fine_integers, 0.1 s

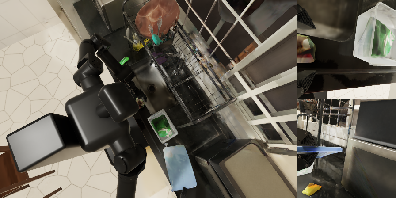R 156 -577 251, 78 59 -22, -5 -29 -96, 11. L 192 70 44, 3 -60 -80, -99 -14 7, 83. Camera 118 -183 1310, 12 21 -97, 87 -49 0
15618,-57657,25085,-17428,6626,-7928,1062,19172,6980,4443,19878,-16833,5976,8292

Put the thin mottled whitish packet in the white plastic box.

15626,-57645,25105,-17424,6628,-7928,0,19741,6976,3007,19827,-16170,5177,8808
